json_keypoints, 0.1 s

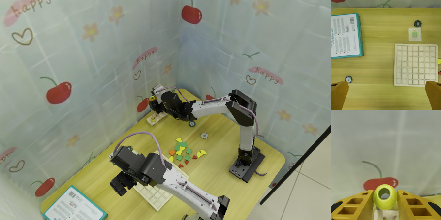R 512 -123 195, 93 -14 -35, -14 -99 1, 26. L 272 271 320, 49 0 -87, -2 -100 -1, 94. Camera -75 471 1211, 39 -46 -80, -76 -65 0
{"right": {"points": [401.3, -106.0, 237.0, 515.6, -99.9, 194.4, 509.1, -145.2, 194.9]}, "left": {"points": [213.2, 271.0, 424.7, 271.2, 213.6, 319.9, 273.3, 327.6, 320.7]}}

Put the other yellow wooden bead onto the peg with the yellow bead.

{"right": {"points": [399.2, -100.4, 233.1, 513.6, -99.4, 191.5, 506.7, -139.5, 191.6]}, "left": {"points": [213.0, 271.0, 424.7, 271.2, 213.6, 319.9, 273.4, 327.6, 320.7]}}
